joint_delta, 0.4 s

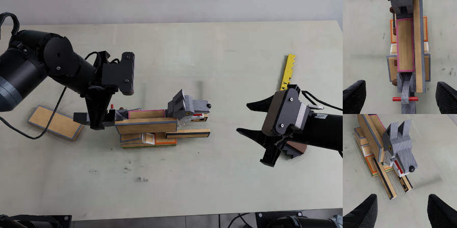R joints -4 56 -40 48 59 -92, 219 -179 247, 45 61 -65, 88 -42 21, 52. L joints -26 89 -74 -16 65 71, 280 104 222, 15 -33 -93, -99 2 -16, 77. Camera 4 0 717, 44 -3 -90, -2 -100 2

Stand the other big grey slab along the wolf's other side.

R500500500500500500502 L541448562587487559508
